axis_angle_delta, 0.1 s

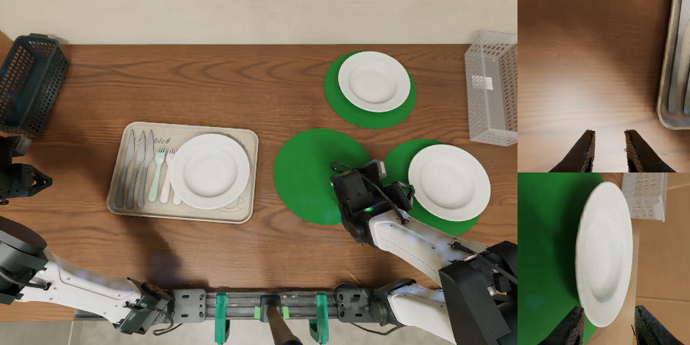R 253 -319 92, 43 -81 -38, 5 -40 91, 33. L 269 523 122, 27 -25 -93, 0 -97 26, 22. Camera 63 34 785, 33 -1 -95, 0 -100 1

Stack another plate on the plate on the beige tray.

right position: -1.4 -1.4 -2.2; rotation: -0.19 0.97 -0.12 8.3; gripper: 3.3
left position: 0.0 0.0 0.0; rotation: 0.51 -0.79 -0.34 0.1; gripper: 2.1
